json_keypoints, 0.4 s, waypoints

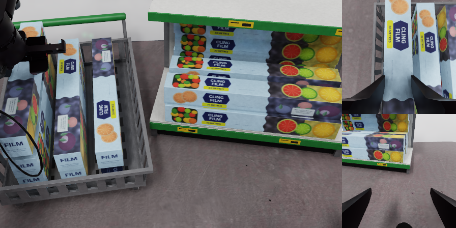R 240 -314 111, 97 -4 -26, -4 -100 -1, 92. L 515 233 185, 50 4 -87, 8 -100 0, 37. Camera -48 18 617, 71 -6 -70, -8 -100 0
{"right": {"points": [124.4, -309.6, 142.0, 242.4, -258.1, 111.4, 238.0, -369.6, 110.4]}, "left": {"points": [455.2, 227.8, 289.1, 517.1, 204.5, 185.1, 512.8, 261.2, 185.3]}}

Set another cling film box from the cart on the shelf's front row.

{"right": {"points": [124.4, -309.5, 142.2, 242.4, -258.0, 111.6, 238.0, -369.5, 110.5]}, "left": {"points": [444.6, 227.7, 305.6, 506.9, 222.9, 202.8, 505.4, 242.9, 202.8]}}
